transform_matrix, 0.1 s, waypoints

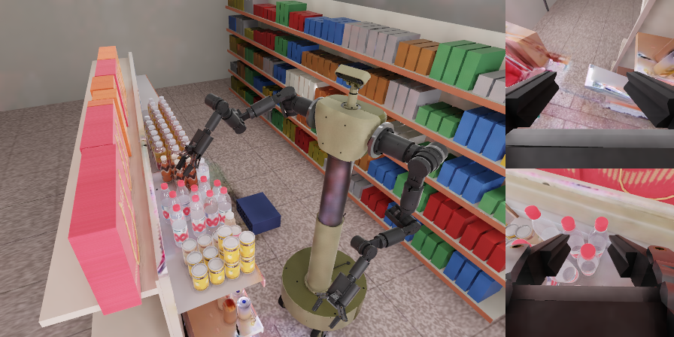R 777 -331 277, 71 2 -70, 3 -100 1, 50. L 591 398 -146, 73 -2 -68, 1 -100 3, 78. Base. Camera 1263 792 1096, -51 -65 -56, -78 62 0
right matrix: 0.704 0.034 0.710 0.777 0.028 -0.999 0.020 -0.331 0.710 0.006 -0.704 0.277; gripper: 0.050
left matrix: 0.678 0.011 0.735 0.591 0.033 -0.999 -0.015 0.398 0.734 0.035 -0.678 -0.146; gripper: 0.078
base: 0.000 0.000 0.000

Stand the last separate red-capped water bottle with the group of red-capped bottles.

right matrix: 0.702 0.034 0.711 0.765 0.028 -0.999 0.020 -0.329 0.712 0.006 -0.703 0.282; gripper: 0.077
left matrix: 0.678 0.011 0.735 0.591 0.033 -0.999 -0.016 0.398 0.734 0.035 -0.678 -0.146
base: 0.000 0.000 -0.001
